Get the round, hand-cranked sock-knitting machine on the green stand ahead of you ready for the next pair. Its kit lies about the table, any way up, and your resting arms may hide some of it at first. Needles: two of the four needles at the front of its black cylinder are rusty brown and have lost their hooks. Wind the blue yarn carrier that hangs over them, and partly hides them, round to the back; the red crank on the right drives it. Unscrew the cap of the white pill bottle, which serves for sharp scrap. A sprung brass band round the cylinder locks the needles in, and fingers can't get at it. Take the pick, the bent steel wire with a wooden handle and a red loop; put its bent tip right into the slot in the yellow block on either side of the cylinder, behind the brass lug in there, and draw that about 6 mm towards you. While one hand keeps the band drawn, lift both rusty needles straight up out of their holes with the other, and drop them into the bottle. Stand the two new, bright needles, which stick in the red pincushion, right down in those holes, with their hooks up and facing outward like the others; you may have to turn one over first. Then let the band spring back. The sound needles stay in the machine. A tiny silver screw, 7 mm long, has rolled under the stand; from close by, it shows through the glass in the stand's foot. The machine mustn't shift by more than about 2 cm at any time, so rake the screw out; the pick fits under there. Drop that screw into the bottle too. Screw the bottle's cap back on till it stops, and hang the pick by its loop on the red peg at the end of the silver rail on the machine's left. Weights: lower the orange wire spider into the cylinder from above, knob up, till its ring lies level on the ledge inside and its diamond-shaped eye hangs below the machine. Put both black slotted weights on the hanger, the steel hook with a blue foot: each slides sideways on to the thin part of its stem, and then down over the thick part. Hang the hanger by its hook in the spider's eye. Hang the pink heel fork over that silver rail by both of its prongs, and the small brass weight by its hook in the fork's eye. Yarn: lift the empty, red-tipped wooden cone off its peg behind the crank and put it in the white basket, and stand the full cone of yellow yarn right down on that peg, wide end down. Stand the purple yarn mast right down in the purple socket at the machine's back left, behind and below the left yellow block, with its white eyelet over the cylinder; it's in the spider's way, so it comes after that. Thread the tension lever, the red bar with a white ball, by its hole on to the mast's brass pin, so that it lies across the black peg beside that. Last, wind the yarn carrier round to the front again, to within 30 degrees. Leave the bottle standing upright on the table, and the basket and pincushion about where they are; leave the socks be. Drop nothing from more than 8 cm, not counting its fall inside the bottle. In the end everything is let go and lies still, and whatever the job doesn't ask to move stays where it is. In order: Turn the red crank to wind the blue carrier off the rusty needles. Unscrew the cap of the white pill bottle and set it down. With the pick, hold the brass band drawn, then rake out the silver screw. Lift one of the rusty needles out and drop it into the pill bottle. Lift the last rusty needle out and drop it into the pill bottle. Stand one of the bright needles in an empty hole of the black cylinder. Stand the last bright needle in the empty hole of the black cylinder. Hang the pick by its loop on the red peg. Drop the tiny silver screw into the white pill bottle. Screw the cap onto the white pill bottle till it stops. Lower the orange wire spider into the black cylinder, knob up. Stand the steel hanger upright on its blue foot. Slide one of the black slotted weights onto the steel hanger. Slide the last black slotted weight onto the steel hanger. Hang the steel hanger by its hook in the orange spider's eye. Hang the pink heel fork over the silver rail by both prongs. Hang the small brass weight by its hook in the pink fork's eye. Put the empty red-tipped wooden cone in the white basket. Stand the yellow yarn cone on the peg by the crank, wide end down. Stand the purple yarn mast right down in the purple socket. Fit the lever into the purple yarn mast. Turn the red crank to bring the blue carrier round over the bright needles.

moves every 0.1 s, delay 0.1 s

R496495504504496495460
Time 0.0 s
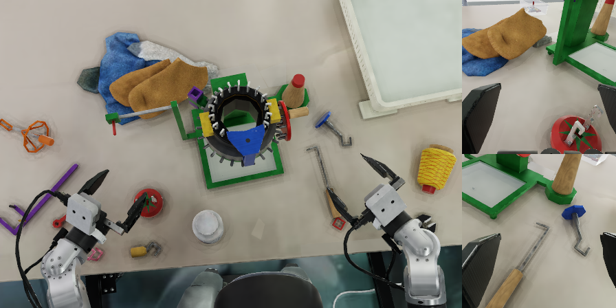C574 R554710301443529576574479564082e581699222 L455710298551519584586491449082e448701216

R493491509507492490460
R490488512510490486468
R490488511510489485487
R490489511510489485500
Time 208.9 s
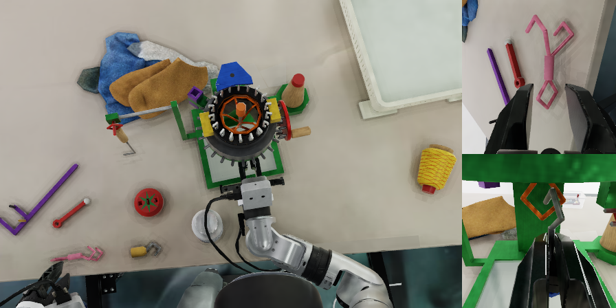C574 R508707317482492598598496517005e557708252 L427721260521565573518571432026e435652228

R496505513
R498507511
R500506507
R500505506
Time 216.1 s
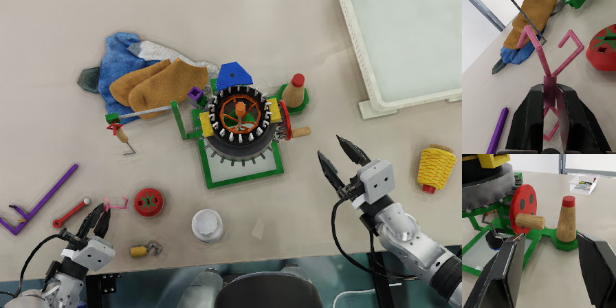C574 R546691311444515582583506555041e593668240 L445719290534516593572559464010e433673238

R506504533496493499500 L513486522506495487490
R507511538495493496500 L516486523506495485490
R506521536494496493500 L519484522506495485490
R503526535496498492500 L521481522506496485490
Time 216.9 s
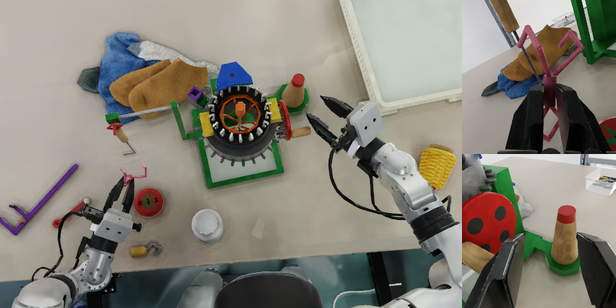C574 R539699331433521571573505568041e585680257 L457712301530500596588539473010e434675242

R496517535502500494500 L529468519504499486490
R503514526501502494500 L520475514503499489490
R509507515500503496500 L518472514502501487490
R511500506501503498500 L518468515502503484490
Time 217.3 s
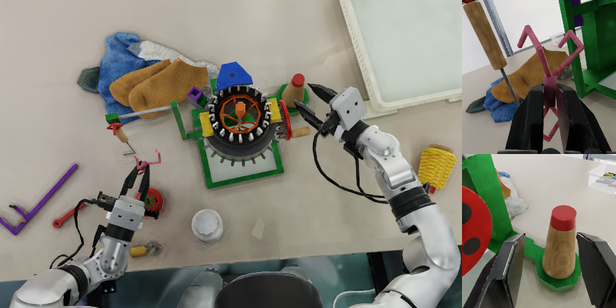C574 R536705339433524570572500569041e579683263 L465705306530494595592527473010e435674244

R508497504 L517468515502503485490
R506496504 L512471514501503485490
R506496504 L508472513501504485490
R507496504 L506473512501504485490
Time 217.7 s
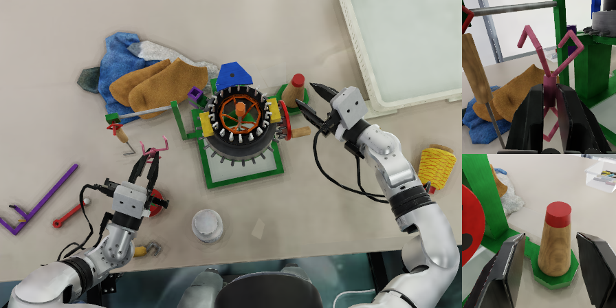C574 R536705339433525570572500569041e579683263 L469698310534491594594511467010e435672246

R505496503 L504477509502502489490
R504496502 L501479508501502491490
R502496502 L500480507501503492490
R502498501 L499480508501503492490
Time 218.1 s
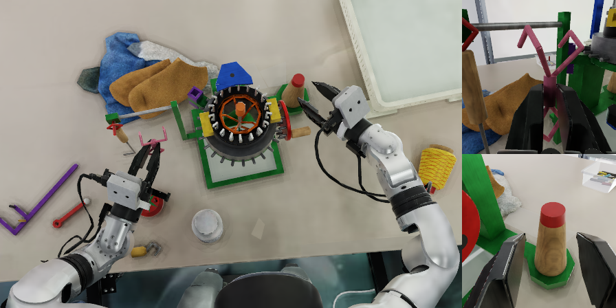C574 R537704340434524571573499568041e579683263 L469694313536489593593500464010e435671246

R502499501 L501481507500503492490
L500481507500502493490
L500483506500502493490
L501484506501502494490
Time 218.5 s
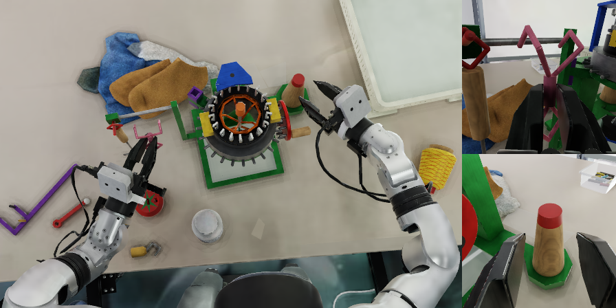C574 R538704340434524571573499568041e579683263 L469691314538490592592492461010e434669245

L501485505502501496490
L502486504503501498490
L502488503503500498490
L502488503504500498490
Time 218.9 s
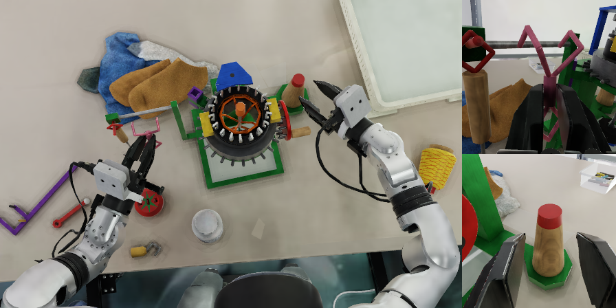C574 R538704340434524571573499568041e579683263 L469691314539490592591490460010e434668245

L502488503504500498490
L502488503504500499490
L502490503503500499490
L502494501
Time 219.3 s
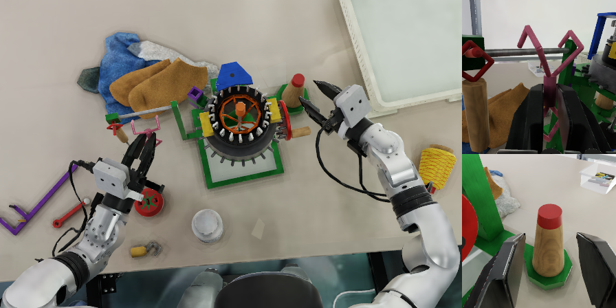C574 R538704340434524571573499568041e579683263 L469688315539488591591490460010e434668245

L501497500
hold
hold
hold
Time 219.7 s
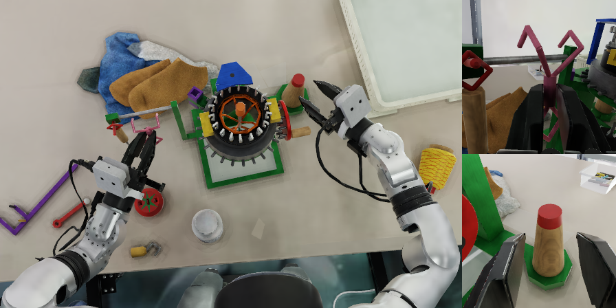C574 R538704340434524571573499568041e579683263 L469688315539487591591490460010e434668245

L499502507
L499503513
L499503513
L498504511
L498503510
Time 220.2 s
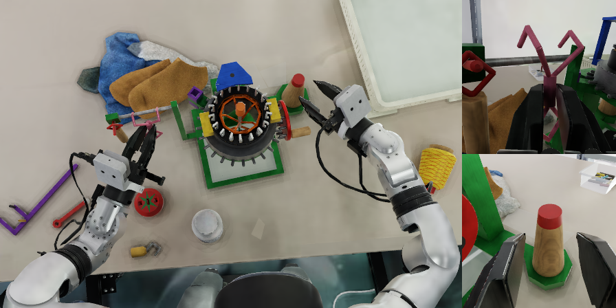C574 R538704340434524571573499568041e579683263 L469689319539487591591490460010e435669247

L498503510
L498502508
L499504504
L499506502
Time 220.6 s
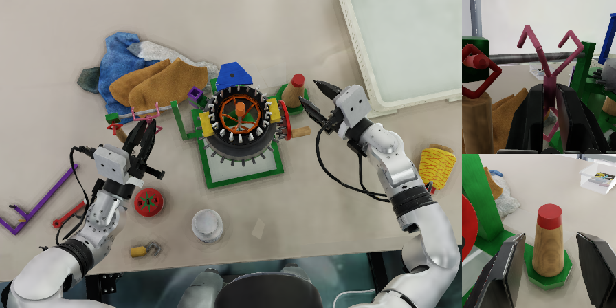C574 R538704340434524571573499568041e579683263 L468690321539487591591490460010e436670249

L500508500
L500505500
hold
hold
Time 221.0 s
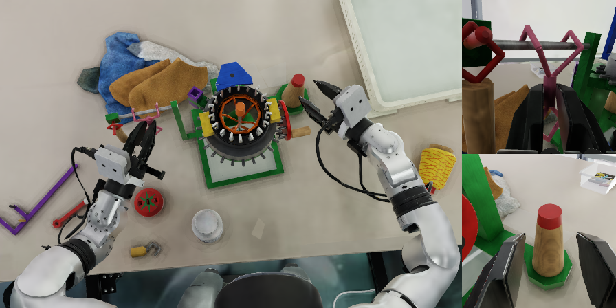C574 R538704340434524571573499568041e579683263 L468692321538487591591489460010e436672249

hold
hold
L500501500501501500524
L500501500501501500524
L500500500500500500517
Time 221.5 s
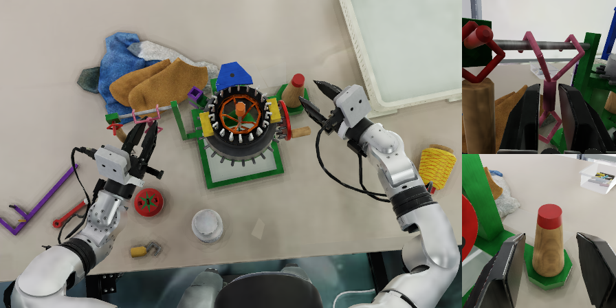C574 R538704340434524571573499568041e579683263 L468692321539486591591490459030e436672249

hold
L493502487
L487505474499501501500
L493513469495505504500
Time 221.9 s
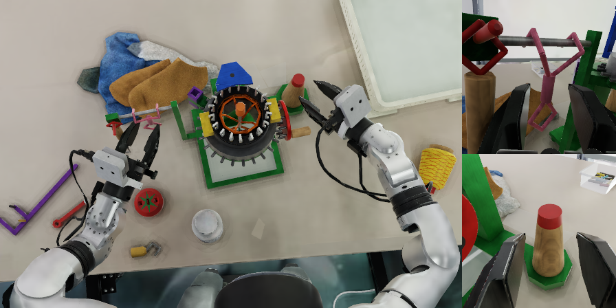C574 R538704340434524571573499568041e579683263 L465693318538487592592490461032e435671247

L504521471489510507500
L511526476485512509500
L511531478483512510500
L512531479483512511500
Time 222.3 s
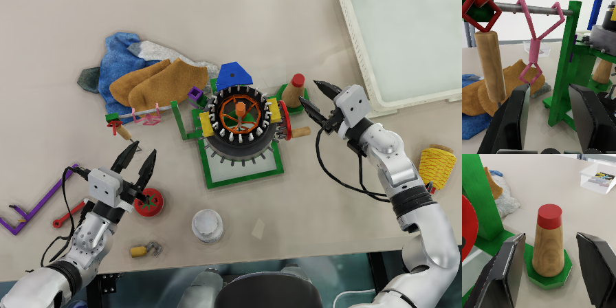C574 R538704340434524571573499568041e579683263 L467700309548504587587491452032e434667242

L510530480484512512500
L509529480486513514500
L507528480487513515500
L506525482490512517500
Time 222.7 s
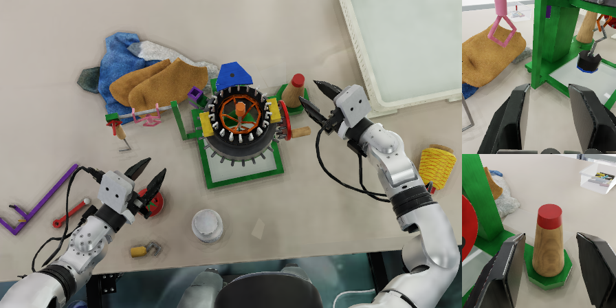C574 R538704340434524571573499568041e579683263 L470708303558525577580495441032e433664240

L506523485493512518500
L505520491498511519500
L503515496502510520500
L502510502506507520500
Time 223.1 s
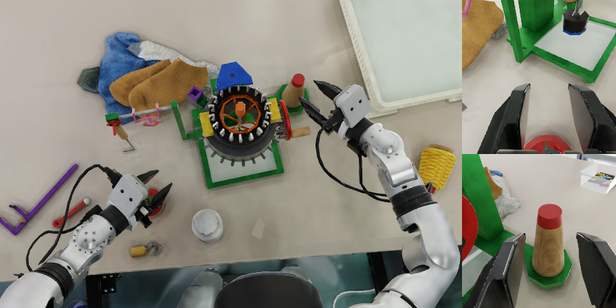C574 R538704340434524571573499568041e579683263 L472714300561542568571509430032e433662240

L502507505508506520500
L502505507509504519500
L502503508509503519500
L501501508509501520500
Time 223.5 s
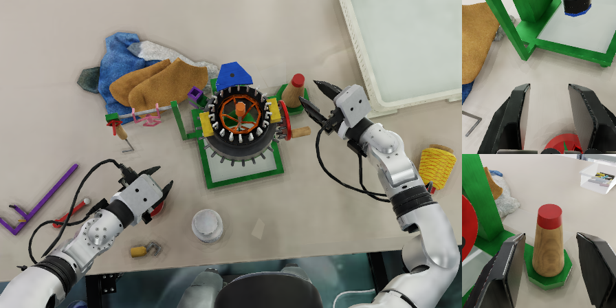C574 R538704340434524571573499568041e579683263 L472715303553549569563532429032e434662241

L500501507509501521500
L498501504507500521500
L497501503505499522500
L496501499501498522500
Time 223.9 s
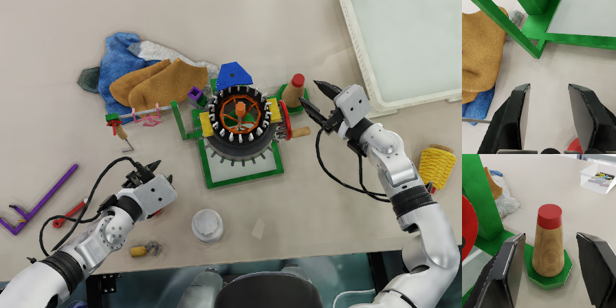C574 R538704340434524571573499568041e579683263 L472715305540555573552553432032e434661242

L494502495499497522500
L493504489494497522500
L492506485491497521500
L492507481487498519500
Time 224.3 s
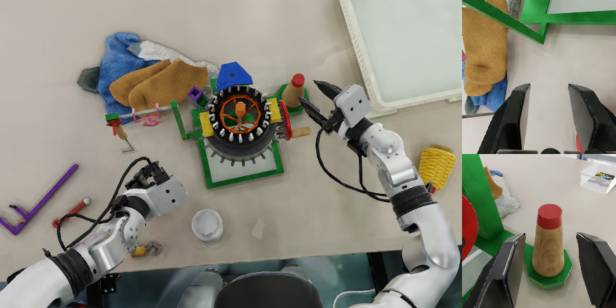C574 R538704340434524571573499568041e579683263 L470715303522566572539562431032e435659244

L491509477485499517500
L491509475483499516500
L490509474482498516500
L490508473481499515500
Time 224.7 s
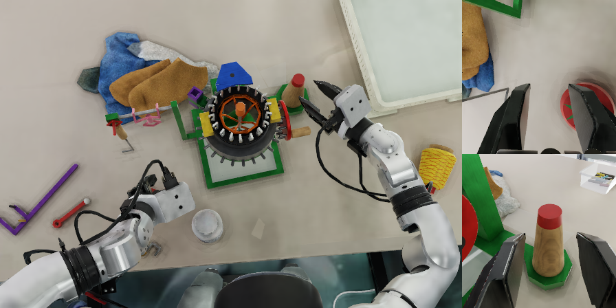C574 R538704340434524571573499568041e579683263 L468716296508581558528554421032e436658247

L489508471480499514500
L488508470480500513500
L489507469480500513500
L489507468480501512500
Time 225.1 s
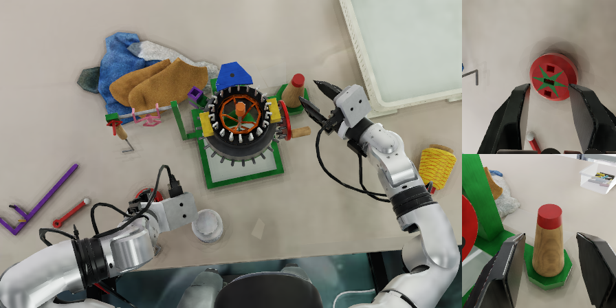C574 R538704340434524571573499568041e579683263 L465718287495592538521539410032e438657252

L489506468479501512500
L491504479486500508500
L492504480487500507500
L491504480487500507500
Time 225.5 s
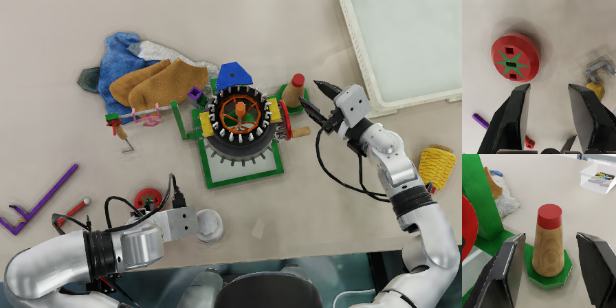C574 R538704340434524571573499568041e579683263 L463720278487597521517523404032e440656256

L492504480487501507500
L494504486491500505500e507492506
L494503488492500505500e507490506
L495504487492499504500
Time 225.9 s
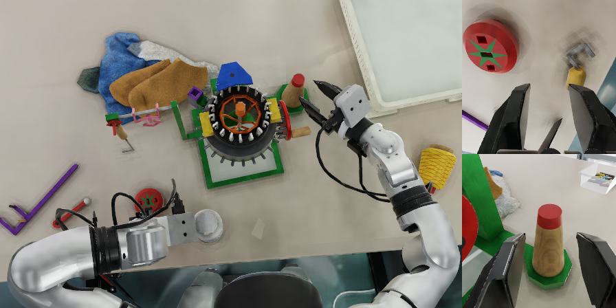C574 R538704340434524571573499568041e579683263 L462720275482598512514514402032e442655258

L494506484491499505500
L495504487492500504500
L494503488492500505500e507493506
L494502489492500505500e508491505
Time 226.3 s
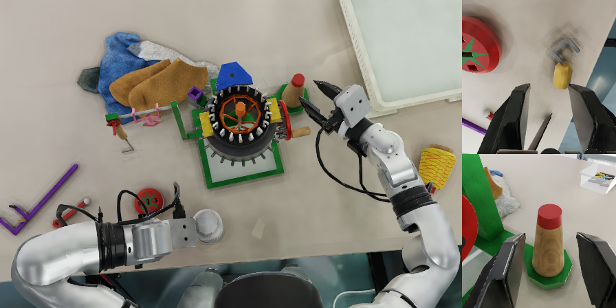C574 R538704340434524571573499568041e579683263 L461721270478597503514506401032e443653259

L495503489493499504500
L495504489494499502500
L497502494497499501500
L498501496
